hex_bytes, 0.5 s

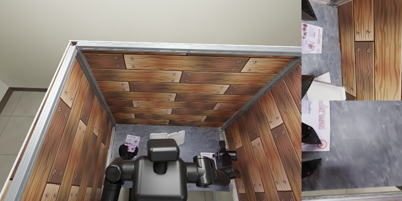R 645 1610 327, 1 99 17, 100 -1 -5, 29. L -160 1360 364, 16 61 77, 98 -2 -18, 103. Camera 1630, 1 86 51, 100 -1 0

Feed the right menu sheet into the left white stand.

7FB80483280C819803FFF800800800800800800000
